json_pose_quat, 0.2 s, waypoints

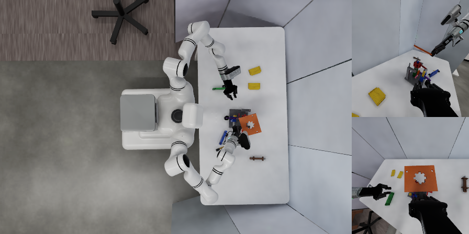R 362 -73 193, 39 43 -81, 34 -89 -31, 16. L 343 122 146, 37 -79 -48, -85 -50 17, 16. Camera -17 -50 2007, 0 3 -100, 100 -2 0
{"right": {"position": [0.362, -0.073, 0.193], "rotation": [0.196, -0.943, -0.130, -0.234], "gripper": 0.016}, "left": {"position": [0.343, 0.122, 0.146], "rotation": [0.315, 0.768, -0.387, 0.401], "gripper": 0.016}}

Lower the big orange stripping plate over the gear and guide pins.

{"right": {"position": [0.362, -0.033, 0.193], "rotation": [0.061, -0.986, -0.030, -0.152], "gripper": 0.000}, "left": {"position": [0.349, 0.132, 0.100], "rotation": [0.268, 0.731, -0.447, 0.439]}}
